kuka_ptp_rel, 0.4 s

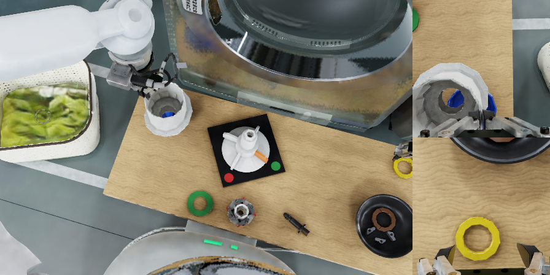R joints 28 56 -122 50 -45 41 3, 538 -429 171, 0 0 -100, 1 100 0, 75. L joints -47 -38 96 -98 18 -43 58, 457 260 373, 0 1 -100, 3 100 1, 3. Camera 105 22 1264, 31 8 -95, 26 -97 0

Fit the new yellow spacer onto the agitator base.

R: PTP_REL {A1 -2.41, A2 0.96, A3 -0.36, A4 -3.38, A5 -2.57, A6 -0.24, A7 3.75}
R: GRIP(75.8)
L: GRIP(0.0)
